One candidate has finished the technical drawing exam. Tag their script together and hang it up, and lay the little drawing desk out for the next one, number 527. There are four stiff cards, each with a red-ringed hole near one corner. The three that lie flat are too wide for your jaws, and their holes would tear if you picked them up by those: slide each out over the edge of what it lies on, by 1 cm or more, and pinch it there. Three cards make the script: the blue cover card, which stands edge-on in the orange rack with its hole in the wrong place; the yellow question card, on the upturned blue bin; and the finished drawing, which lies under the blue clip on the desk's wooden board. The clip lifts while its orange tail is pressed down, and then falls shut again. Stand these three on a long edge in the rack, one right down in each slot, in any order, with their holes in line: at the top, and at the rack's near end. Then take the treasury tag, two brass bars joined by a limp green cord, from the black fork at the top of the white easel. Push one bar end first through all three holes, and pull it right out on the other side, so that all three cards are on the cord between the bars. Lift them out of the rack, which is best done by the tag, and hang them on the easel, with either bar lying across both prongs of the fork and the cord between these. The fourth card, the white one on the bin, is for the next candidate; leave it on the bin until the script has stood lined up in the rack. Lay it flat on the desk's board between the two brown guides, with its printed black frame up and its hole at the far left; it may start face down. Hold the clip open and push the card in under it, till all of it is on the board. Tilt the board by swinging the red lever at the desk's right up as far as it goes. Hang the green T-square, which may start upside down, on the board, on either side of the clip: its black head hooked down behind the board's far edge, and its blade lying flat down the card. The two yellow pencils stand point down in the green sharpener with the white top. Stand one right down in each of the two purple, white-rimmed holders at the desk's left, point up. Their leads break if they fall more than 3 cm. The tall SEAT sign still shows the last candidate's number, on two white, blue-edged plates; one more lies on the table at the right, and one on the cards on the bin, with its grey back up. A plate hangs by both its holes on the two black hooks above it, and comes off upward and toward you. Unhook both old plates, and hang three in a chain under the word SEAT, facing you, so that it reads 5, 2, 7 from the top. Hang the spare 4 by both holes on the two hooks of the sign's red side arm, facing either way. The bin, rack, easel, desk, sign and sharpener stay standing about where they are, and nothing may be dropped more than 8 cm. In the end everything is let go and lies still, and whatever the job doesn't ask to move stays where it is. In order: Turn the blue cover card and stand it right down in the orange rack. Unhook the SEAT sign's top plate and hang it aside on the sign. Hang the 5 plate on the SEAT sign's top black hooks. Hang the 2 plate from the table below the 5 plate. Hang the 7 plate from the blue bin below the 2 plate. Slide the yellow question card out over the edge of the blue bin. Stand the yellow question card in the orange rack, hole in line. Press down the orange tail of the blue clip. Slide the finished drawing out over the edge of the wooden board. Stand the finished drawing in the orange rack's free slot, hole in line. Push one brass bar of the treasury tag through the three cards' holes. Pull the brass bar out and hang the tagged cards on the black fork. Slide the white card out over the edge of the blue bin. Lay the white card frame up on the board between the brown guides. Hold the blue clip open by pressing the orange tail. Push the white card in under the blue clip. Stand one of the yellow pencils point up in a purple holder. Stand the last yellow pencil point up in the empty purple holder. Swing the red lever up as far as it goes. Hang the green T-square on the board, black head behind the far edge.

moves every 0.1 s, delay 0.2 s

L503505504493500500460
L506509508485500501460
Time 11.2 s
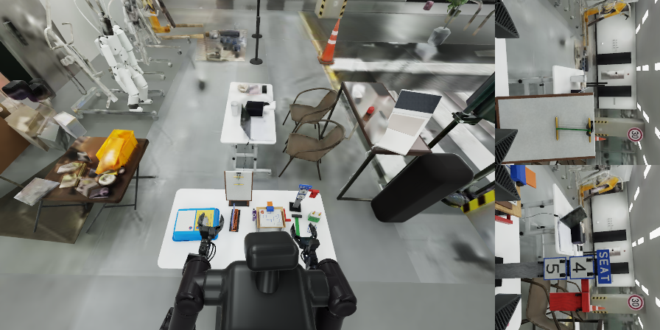C551 R592792376495511599600506504103e578745240 L454784385509516598600503491103e441744243

L508505511484500501460
L508502512485501501460e482501518
L508504513485501501461e483503525
L508503514484501502472
L509502515484500501484
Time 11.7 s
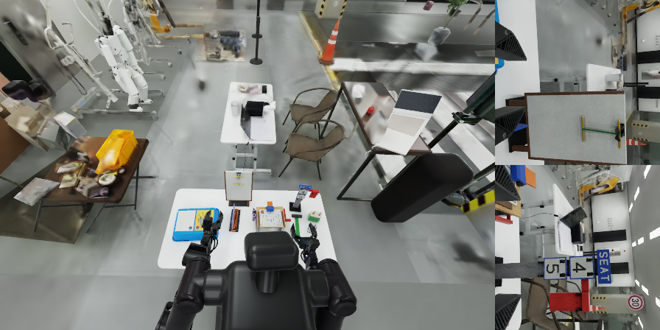C551 R592792376495511599600506504103e578745240 L457791388507542590600503491052e438744247

L508500516485500501494
L508501517486500501500
L509502517485500501500
L509503517485500500500
L508501518485500500500e508499559
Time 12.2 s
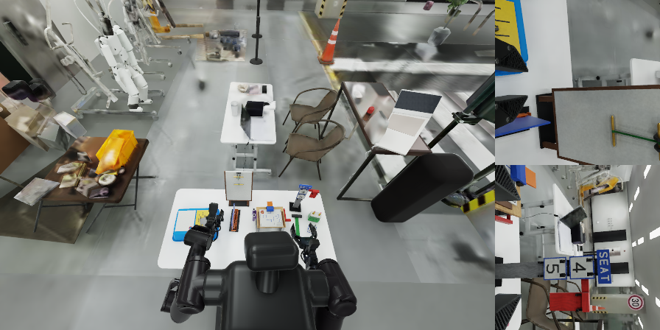C551 R592792376495511599600506504103e578745240 L461797391506569572599503489030e437748266

L504498513492517514500e466482545
L500494511501536527500
L494498503502543534500
L494500500502543535500
L495497502503543535500
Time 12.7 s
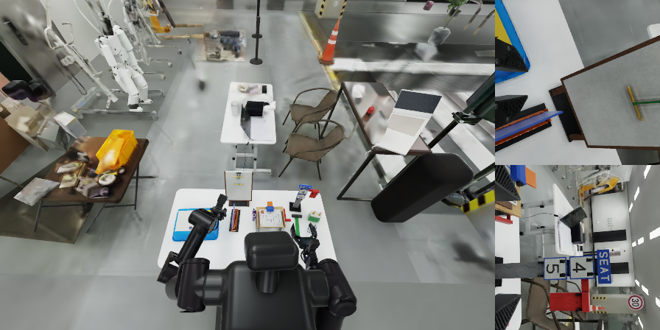C551 R592792376495511599600506504103e578745240 L465798396507580560588523459030e427740288

L495497501502543534500
L497496502502543533500
L495496503502543534500
L496497501502543533500
L495497502502542533500
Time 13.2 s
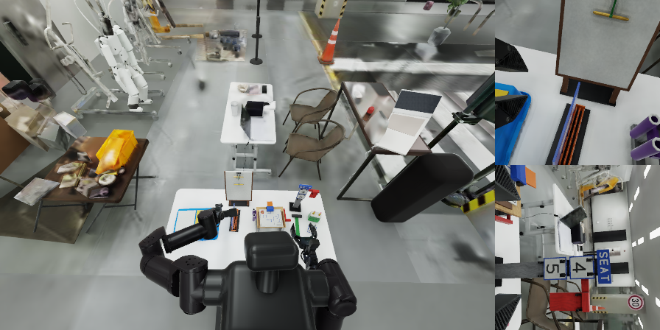C551 R592792376495511599600506504103e578745240 L464799396506580560510559420030e407716304

L492498503502541533500
L494498503502541532500
L492498504502541533500
L493498504503541532500
L495497505503541532500
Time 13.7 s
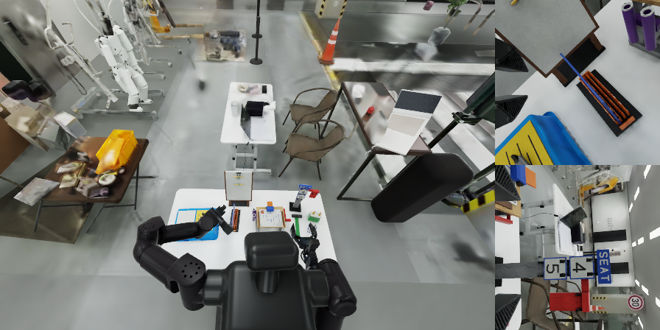C551 R592792376495511599600506504103e578745240 L465799395506580559423541452030e404701312

L496496505502541532500
L500499509495524518500
L503503513488506505500e517495523
L508504516486500501500e522499525
L509505516486500501500
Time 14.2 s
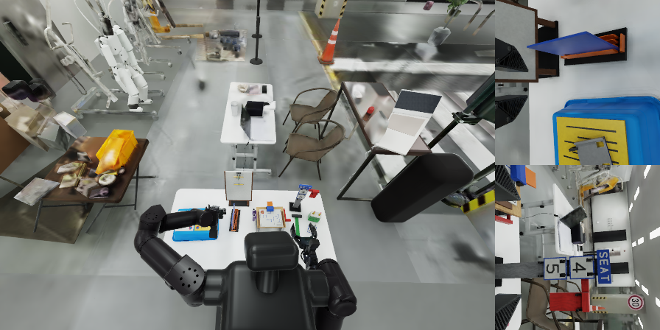C551 R592792376495511599600506504103e578745240 L464801396504586551400500507030e409692321

L508506513487500501500
L506503514490500501500
L505503511491500501500
L503501507495500500500
L503501506496500500500
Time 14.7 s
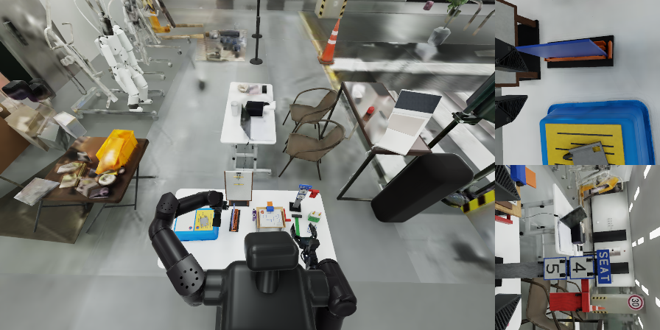C551 R592792376495511599600506504103e578745240 L467804399502595531400500507030e420691332

L502503504493500500500
L504503507493500501500
L504503508493500501500
L503503505496500500500
L501501503
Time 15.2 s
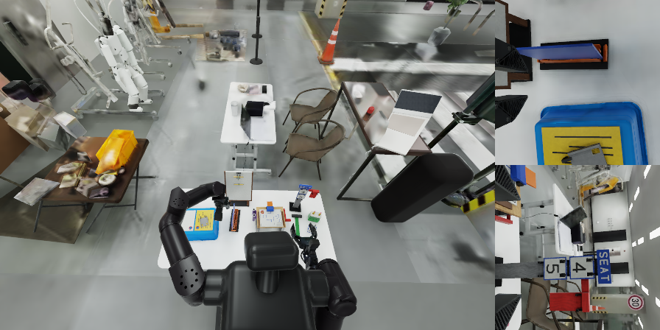C551 R592792376495511599600506504103e578745240 L468806402501598520400500507030e430692337

hold
hold
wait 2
L499500500499478496500
L499500500499456492500
Re518498499 L498502498499448491500
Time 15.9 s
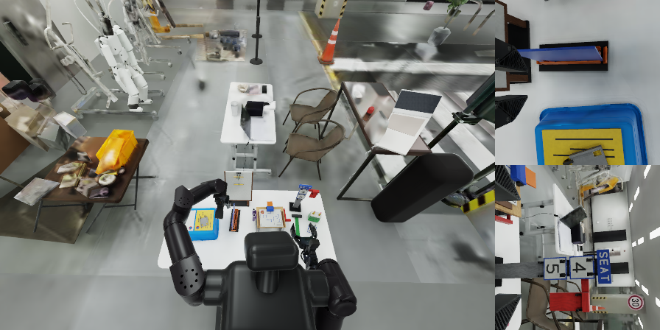C551 R592792376495511599600506504103e578745240 L469806403501598518400501501030e433693338

Re524497498 L500503495499448490500
R498501499 L503502495499449489500
R499501499 L503502495499449490500
Re523497500 L504502496499449490500e499527487
Re530495501 L506501496500449490500e507530490
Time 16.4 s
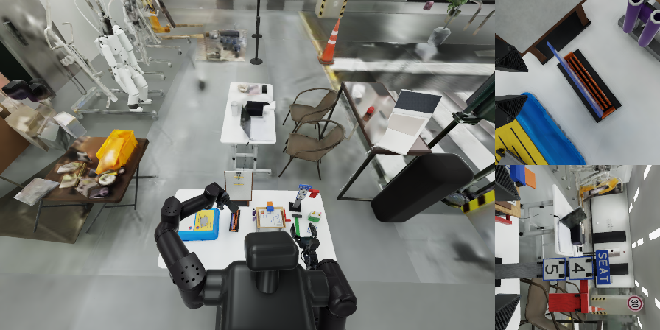C551 R592792376495511599600506505103e583745240 L468806404500598518441514420030e423701331

R498501499 L506503495500448489500
L508502496500450489500
Re524496503 L507501498499449489500
Re529495504 L507501499499448489500
L508502499500448489500
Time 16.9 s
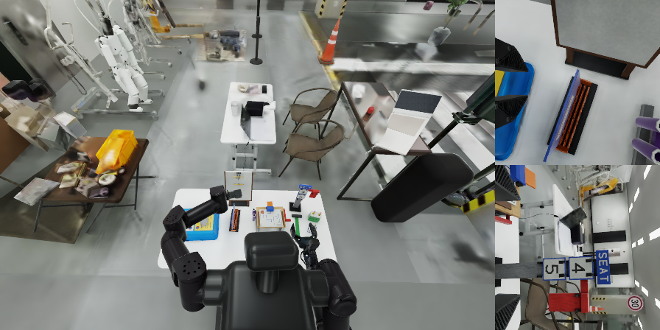C551 R592791376496511599600507503103e589744240 L467806403499598518542516411030e430715327

L509503496499447488500
L510505494498447486500
Re520496505 L499498499499437488500e528518494
Re520496505 L510497491505447488500e524538470
L523503474508460487500e516552447
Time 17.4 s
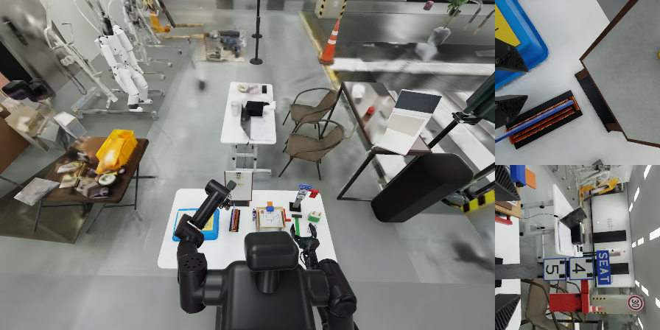C551 R592792375496511599600507503103e595743240 L468807405499598521590510458030e442728322

L524510462511470489500e505557429
L521514457514480492500e493552419
L519518456514490495500e486538422
Re512497504 L520518461513498499500
Re511497504 L512519483507500500500
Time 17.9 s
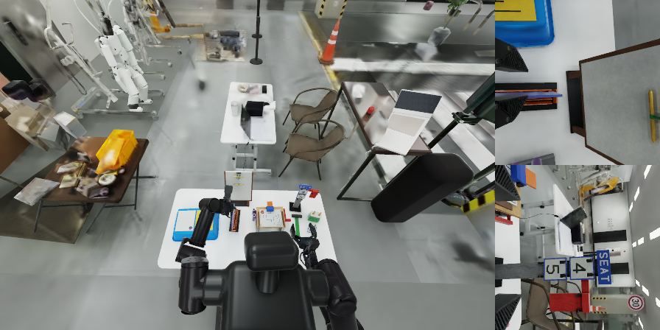C551 R592792376495511599600506504103e599742241 L478808397503592539600500491030e444741306

L507523496
L498521510
L499520513
L499513509
L500504504
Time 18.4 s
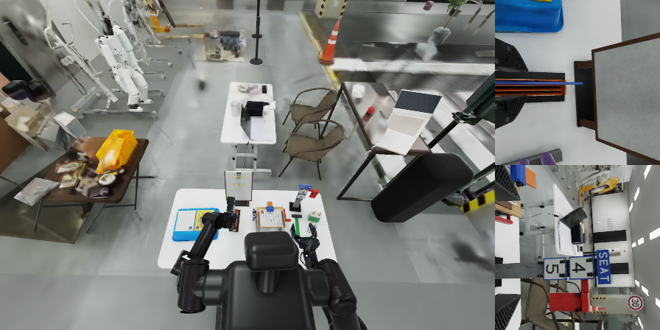C551 R592792376495511599600506504103e601741242 L482818392504588546600499492030e441746294

L500499503501500500470
L500500502500500500470
L500500502500500501478
hold
hold
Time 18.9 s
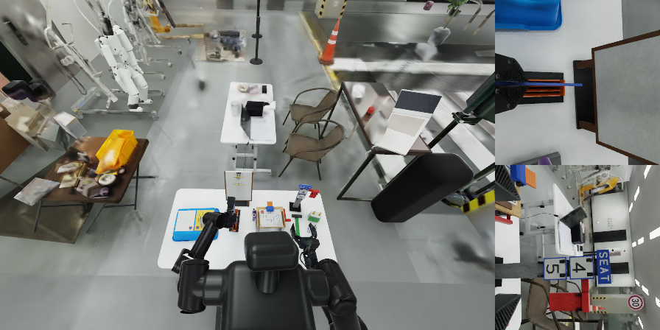C551 R592792376495511599600506504103e601741242 L482820394504589546600500492004e441746295

hold
R491499494500495506460 L500485501
R481497489500491512460 L500470500
R486499490499493508460 L500474502e494497502
R485499489499493508460 L501474500501502495496e488496500
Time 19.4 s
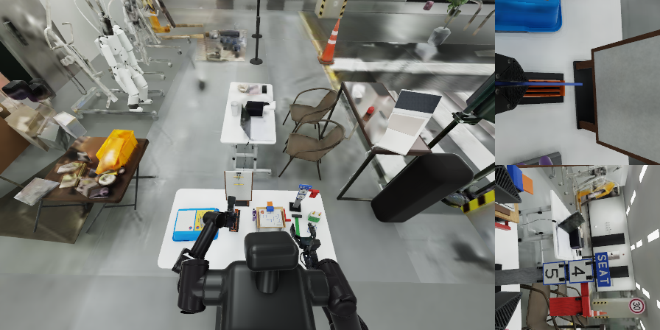C551 R589791375490510599599512509092e602741242 L482817393503589546600501492004e441745296

R481498487500491511460 L501470495500504493496
R485499489500493508469 L498475499501502495496
R485500489499492509481 L501479495501504491496
R479497486499490512493 L506478487500508486496
R475497484500489514500 L501473487500508485496
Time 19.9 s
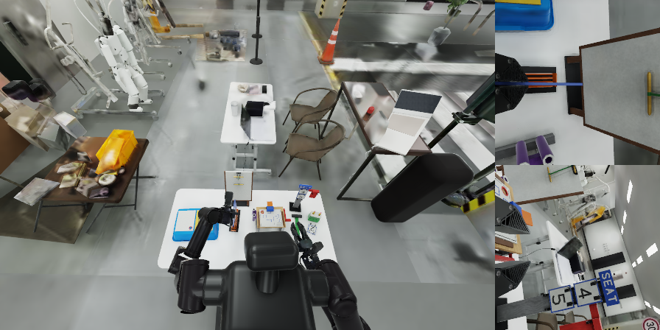C551 R581790370476507597593528522031e604740240 L484803392514588546599491487004e436744295

R475498484500488514500 L501473486500508484496
R477498485499488514500 L502473486500508484496e467483491
R476496486499488514500 L501475486500508485496e467482492
R475496485499488514500 L501475487500508485496
R475497485499488514500 L503474486499508485496
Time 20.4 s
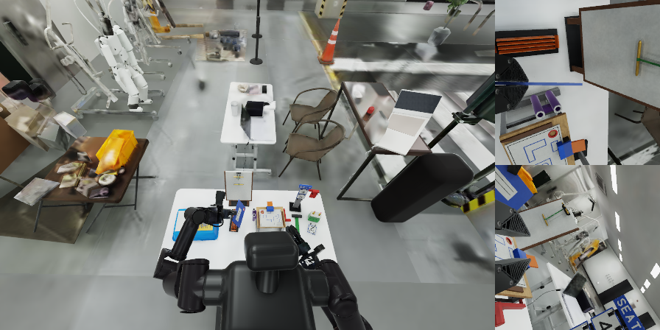C551 R569787363456497590577550540027e605739240 L489790385547579540588462472004e424739291

R476496485498487512500 L503474486500508485496
R476496486496486511500 L503474486500509484496
R476495486495486510500 L503478485500508484496
R476495486494485510500 L503481485500508484496
R476494485494485510500 L506488481499508485496
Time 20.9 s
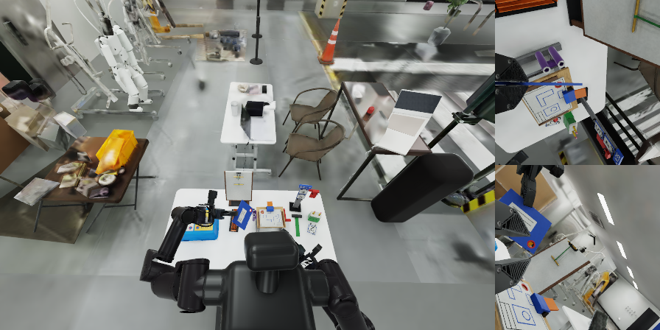C551 R557786356438488578552568552027e608739243 L492775377574561529567438460004e414732288

R476494486495485510500 L507492480499508485496
R475494485495485510500 L509497476499508484496
R476495486495485510500 L509502475499508484496
R479495487495487509500 L510507474498508485496
R482496490496489508500 L509508477498507488496
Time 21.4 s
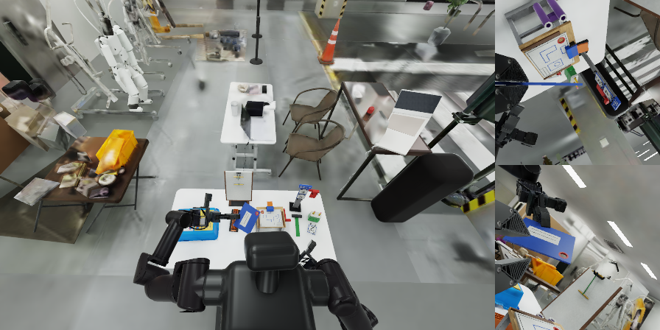C551 R544783348423481561524580555027e612738247 L496768368592536516539421452004e410730285

R485497491497491506500 L508507482499505491496
R491498496498495503500 L505504490499503495496
R493498497499496503500 L504503491499503495496
R493498495498495504500 L504502491500503494496
R493498496498495503500 L505503492500502495496
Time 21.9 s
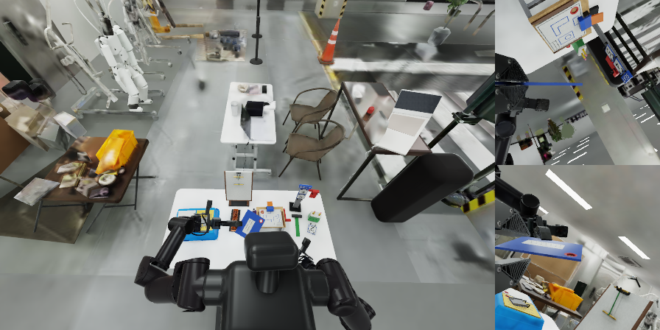C551 R537782344416476549506585552027e613740252 L499771359598519505520415451004e411731283

R493498496499496503500 L504503492499502496496
R494498497499496503500 L504502492499502496496
R494499496498496503500 L504502493500502496496
R493498497499497503500 L504502493500502495496
R495499497499498502500 L502503495499501497496
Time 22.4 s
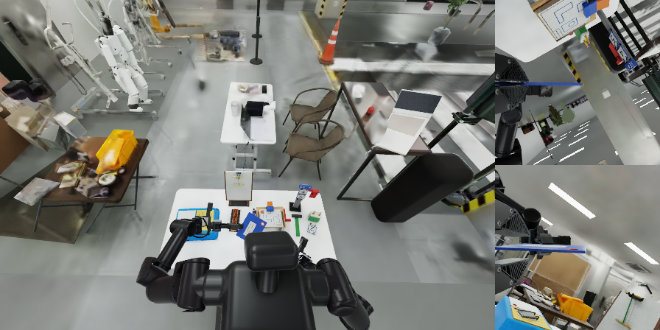C551 R534781342414472544498587550027e613740255 L501771355599511501510414450004e412732282

R497499499 L501502497
hold
hold
hold
hold
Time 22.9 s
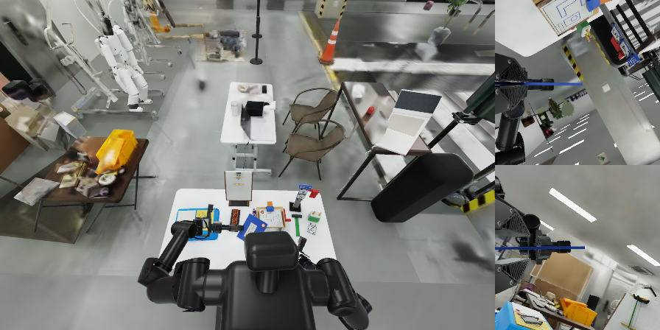C551 R532781341414471542495587549027e612741256 L502772353600508500507413451004e413733282

R495496504
R491493509500499500500
R490492510
R493494508
R493496505
R492497504
R492497503
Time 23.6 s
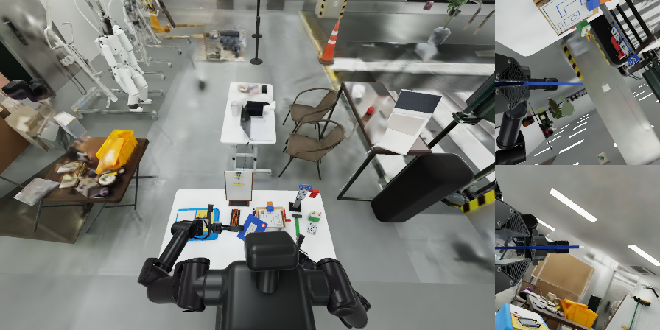C551 R529779345413471541494587549027e612742258 L502772353600508500507413451004e413733282

R492497503
R493497503
R494497502
R496498501
R498500500501499500473
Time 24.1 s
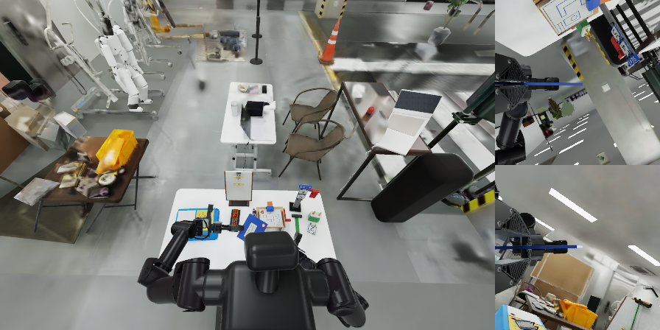C551 R526777347414471541494587549027e610742259 L502772353600508500507413451004e413733282

R499500500501499500473
R499500500500500500482
hold
hold
hold
